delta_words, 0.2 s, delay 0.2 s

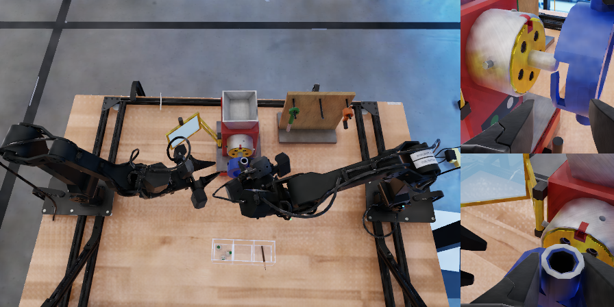R 39 807 351, -46 42 78, 86 2 51, 20. L -47 855 352, 88 25 39, 41 -1 -91, 30. Camera 1022, 0 91 43, 100 0 0

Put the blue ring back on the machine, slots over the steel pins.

R left 8 down 2 away 26 tipaway 1 tipright 1 close 20 L right 0 open 1
